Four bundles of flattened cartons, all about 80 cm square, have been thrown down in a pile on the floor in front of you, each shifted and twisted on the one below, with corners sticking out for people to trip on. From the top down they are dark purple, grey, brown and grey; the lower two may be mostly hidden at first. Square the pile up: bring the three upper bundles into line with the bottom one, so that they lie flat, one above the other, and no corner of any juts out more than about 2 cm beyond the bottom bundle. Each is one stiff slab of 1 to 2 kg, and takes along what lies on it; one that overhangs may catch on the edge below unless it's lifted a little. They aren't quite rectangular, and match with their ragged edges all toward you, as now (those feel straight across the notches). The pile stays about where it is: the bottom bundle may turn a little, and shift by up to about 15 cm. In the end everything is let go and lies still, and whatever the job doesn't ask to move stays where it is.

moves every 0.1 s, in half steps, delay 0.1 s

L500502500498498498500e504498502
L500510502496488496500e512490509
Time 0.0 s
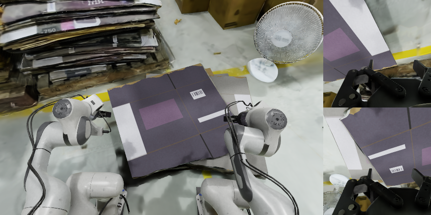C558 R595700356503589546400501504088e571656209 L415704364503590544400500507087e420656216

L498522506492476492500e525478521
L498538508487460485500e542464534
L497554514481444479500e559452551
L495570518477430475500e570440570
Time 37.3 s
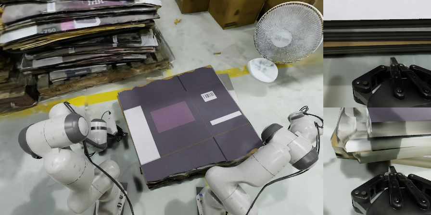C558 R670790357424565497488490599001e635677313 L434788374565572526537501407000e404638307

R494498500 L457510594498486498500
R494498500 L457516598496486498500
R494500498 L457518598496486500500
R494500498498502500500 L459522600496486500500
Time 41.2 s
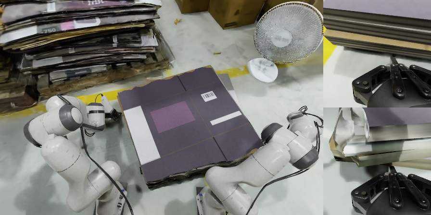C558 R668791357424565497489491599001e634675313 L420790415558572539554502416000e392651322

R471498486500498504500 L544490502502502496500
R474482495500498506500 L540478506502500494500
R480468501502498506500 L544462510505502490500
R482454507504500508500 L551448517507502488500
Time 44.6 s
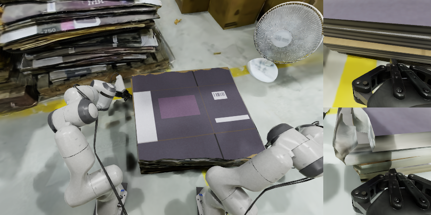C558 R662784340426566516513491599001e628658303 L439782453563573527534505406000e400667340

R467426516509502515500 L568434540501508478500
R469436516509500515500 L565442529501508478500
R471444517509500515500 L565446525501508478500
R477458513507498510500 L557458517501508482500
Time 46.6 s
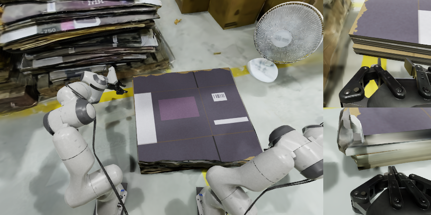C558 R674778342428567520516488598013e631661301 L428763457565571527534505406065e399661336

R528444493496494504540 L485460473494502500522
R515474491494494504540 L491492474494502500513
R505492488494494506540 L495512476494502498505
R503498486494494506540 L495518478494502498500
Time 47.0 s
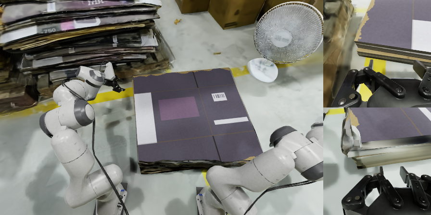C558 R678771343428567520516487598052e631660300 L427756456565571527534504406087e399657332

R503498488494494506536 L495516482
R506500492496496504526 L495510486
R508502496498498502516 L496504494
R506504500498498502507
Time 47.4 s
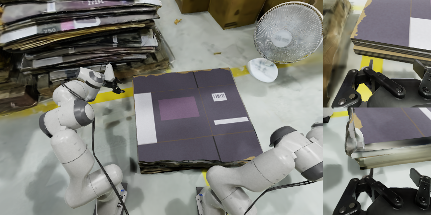C558 R678770341427566517514490599088e632661300 L426758454565572524533502406087e399657332

R502504500
hold
hold
hold
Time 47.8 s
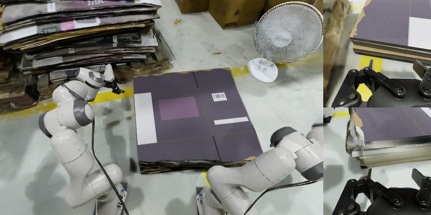C558 R678771341426565516513491599088e633662301 L426758453566572524533502406087e399657332

hold
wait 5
R508498470505500490460
R515498443507498482460
R520500425509496476460
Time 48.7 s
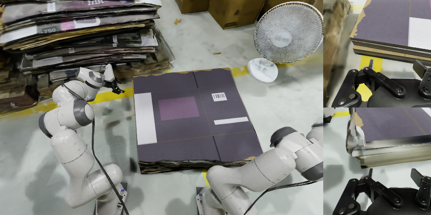C558 R679771339427567515513491599074e632661299 L426758454566571524533502406087e399657332

R515500411514494471460
R505502404516494467460
R497504412514492467460
R481508411514492467460
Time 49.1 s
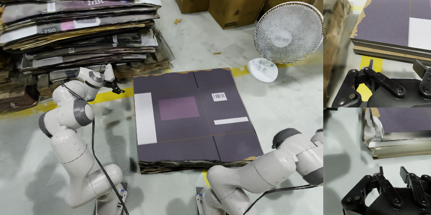C558 R684772326436575517510486598033e628655295 L426758454566571524533502406087e399657332

R469512412514492467468
R462512418514492469478
R444516423516490467488
R432518428516490465500
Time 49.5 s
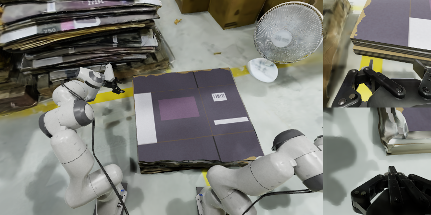C558 R681774314446582519505480598000e621647289 L426758454566571524533502406087e399657332

R427518438514490467500
R412520455514490467500
R407520469514490467500
R409518481514492467500
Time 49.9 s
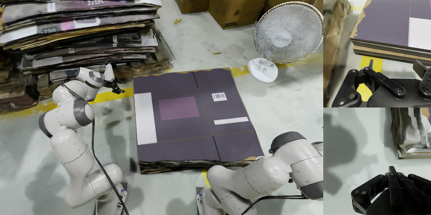C558 R672778306457588522498475597000e612640283 L426758454566571524533502406087e399657332

R426510490511494475500
R440506507511494477500
R453504518511496479500
R461508522511496479500
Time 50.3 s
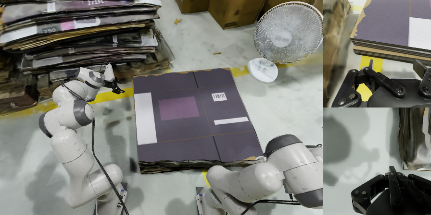C558 R663780305465591523493473596000e603635279 L426758454566571524533502406087e399658332

R465508522509496480500
R469508518509496482500
R473506517509498484500
R477504515509498486500
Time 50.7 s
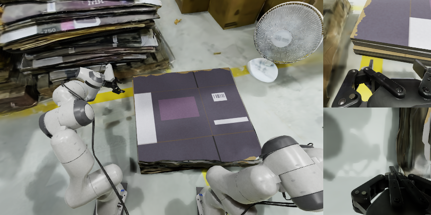C558 R659781307470592524490472595000e599633277 L426758454566571524533502406087e399658332

R479504513509498486500
R481504513507498486500
R483504511507498486500
R488502507507498488500
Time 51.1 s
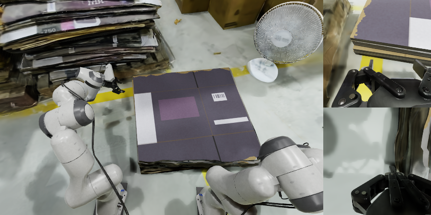C558 R656782309473593525489471595000e597633276 L426758454566571524533502406087e399658332

R492500506507498490500
R496500502506500492500
R498500502504500492500
R500500502504500494500
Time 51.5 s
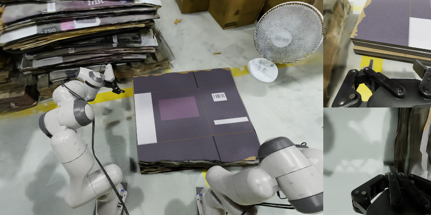C558 R656782309474593526488470595000e596632276 L426758454566571524533502406087e399658332

R498500502504500494500
hold
hold
hold
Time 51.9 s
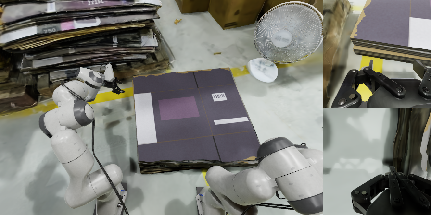C558 R655782310476593528487469594000e595632275 L426758454566571524533502406087e399658332

hold
hold
hold
hold
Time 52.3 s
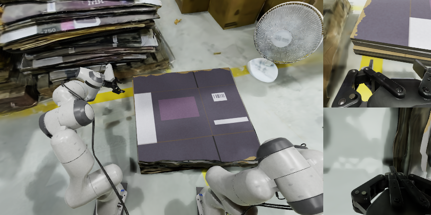C558 R655781310477593528487468594000e594632275 L426758454566571524533502406087e399658332

R502496508510500503500
R501488518522500503500
R499490522522500503500
R497492522514498505500
R495492522508498504500
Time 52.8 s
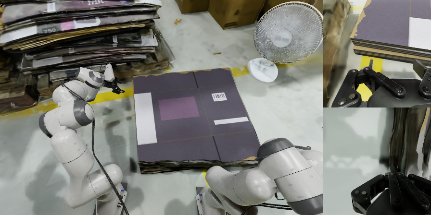C558 R655781312478591536488461591000e595632275 L426758454566571524533502406087e399658332

R495490524506498504500
R495488528506498506500
R494486532506496506500
R494484536506496506500
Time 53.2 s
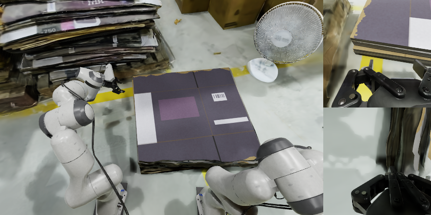C558 R655780313477590537488460591000e594632275 L426758454566571524533502406087e399658332

R492480544508496506500
R491478554508496506500
R491476562510496507500
R492476570510496507500
R494476576508496506500
R492476574508496506500
R490478570508496508500
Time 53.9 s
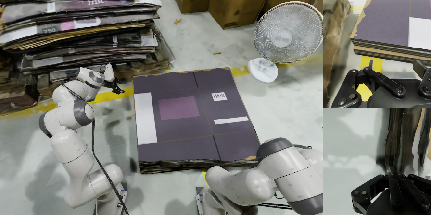C558 R656780315478590538487459590000e594632275 L426758454566571524533502406087e399658332

R489480563508496508500
R500500500500500500500
hold
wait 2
R505496480
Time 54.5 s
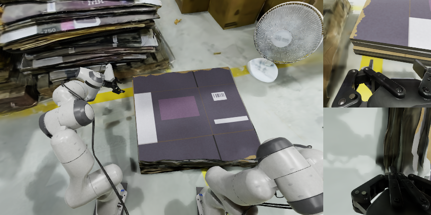C558 R656780315478590538487459590000e594632275 L426758454566571524533502406087e399658332

R510492458
R519462439500500500540
R526432427500498500540
R531390440500498502540
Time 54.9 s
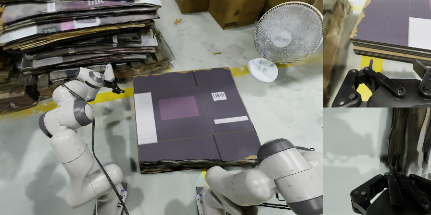C558 R658778309479590537486459590014e592631272 L426758454566571524533502406087e399658332

R536360456502502504540
R537344474500502504540
R537342484498502504540
R523388485496502506540
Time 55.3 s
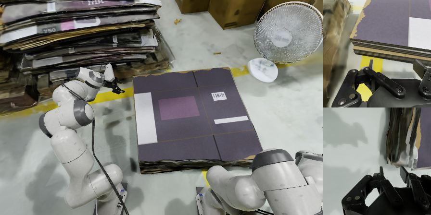C558 R665758305480589540485457589052e583630263 L426758454566571524533502406087e399658332

R511434485494504506535
R499476482492504508526
R495498482490502507516
R495502482490502507507
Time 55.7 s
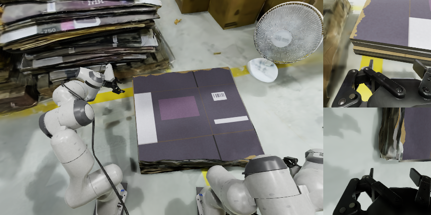C558 R666749305481589541485456588088e577630260 L426758454566571524533502406087e399658332

R495502482492502508500
R499500486494502508500
R503500490496500504500
R506500496
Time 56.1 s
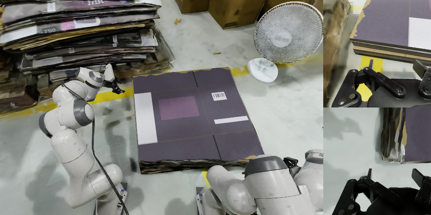C558 R665749303478589539487458590088e577630260 L426758454566571524533502406087e399658332

R504502500
hold
hold
hold
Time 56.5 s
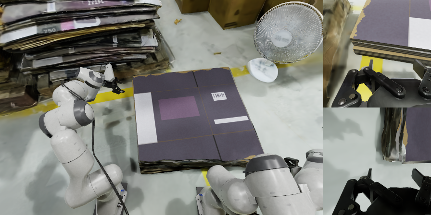C558 R666750303478590538487459590088e578630260 L426758454566571524533502406087e399658332

hold
hold
hold
hold
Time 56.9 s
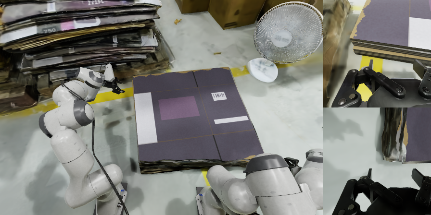C558 R666750303478590538487459590088e578630261 L426758454566571524533502406087e399658332

hold
hold
hold
hold
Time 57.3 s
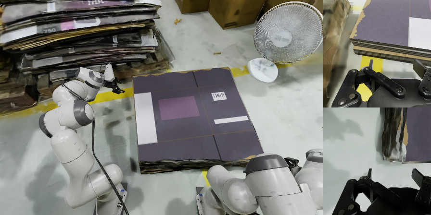C558 R666750303478590538487459590088e578630261 L426758454566571524533502406087e399658332

hold
hold
hold
hold
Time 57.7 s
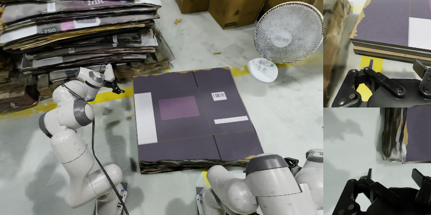C558 R666750303478590538487459590088e578630261 L426758454566571524533502406087e399658332

done
